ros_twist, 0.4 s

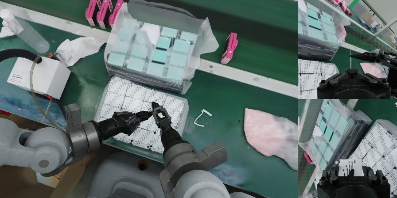R 370 11 180, 54 42 -73, -55 -48 -69, 57. L 361 22 176, 60 -67 -43, -27 -68 69, 1. Camera 276 2 755, 21 7 -98, 31 -95 -1

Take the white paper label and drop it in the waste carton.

right_twist: {linear: {x: 0.003, y: -0.003, z: 0.001}, angular: {x: 0.00, y: 0.00, z: 0.00}}
right_gripper: {position: 0.077}
left_twist: {linear: {x: 0.002, y: 0.002, z: -0.003}, angular: {x: 0.01, y: 0.00, z: 0.02}}
left_gripper: {position: 0.000}
